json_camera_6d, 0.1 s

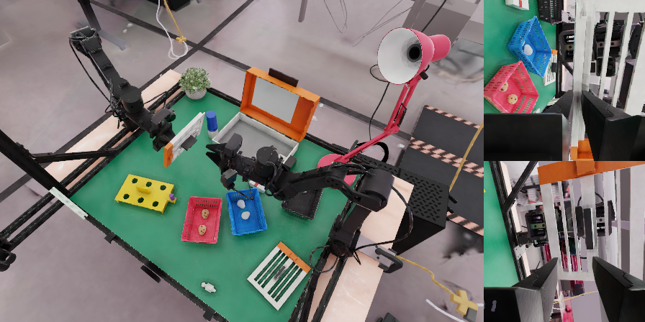R -95 -31 824, -90 -40 20, 11 -62 -78, 30. L -195 -47 860, 79 60 -5, 26 -41 -87, 7. Camera 914, 0 -55 -83
{"right": {"position": [-0.095, -0.031, 0.824], "rotation": [-0.431, 0.676, -0.598, 0.106, -0.620, -0.777], "gripper": 0.030}, "left": {"position": [-0.195, -0.047, 0.860], "rotation": [0.550, -0.682, 0.482, 0.257, -0.411, -0.875], "gripper": 0.007}}

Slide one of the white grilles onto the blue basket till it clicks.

{"right": {"position": [-0.092, -0.032, 0.812], "rotation": [-0.403, 0.741, -0.538, 0.121, -0.539, -0.833], "gripper": 0.030}, "left": {"position": [-0.190, -0.028, 0.848], "rotation": [0.559, -0.683, 0.470, 0.180, -0.453, -0.873], "gripper": 0.000}}
